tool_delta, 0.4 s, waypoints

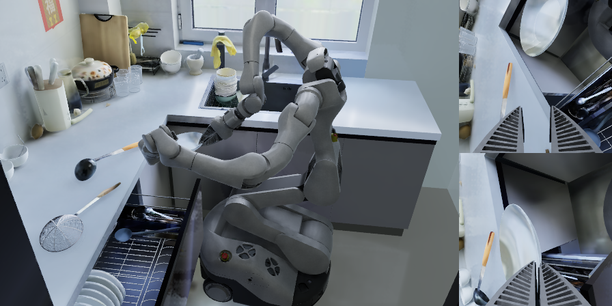R -121 1032 1585, -67 71 19, 66 70 -27, 3. L -327 988 1416, -29 69 67, 51 70 -50, 41. Base. Camera 1109, 0 56 83, 100 0 0

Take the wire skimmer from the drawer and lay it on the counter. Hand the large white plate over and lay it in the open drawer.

R500500500500500500497 L633538518495538537501 B500500500
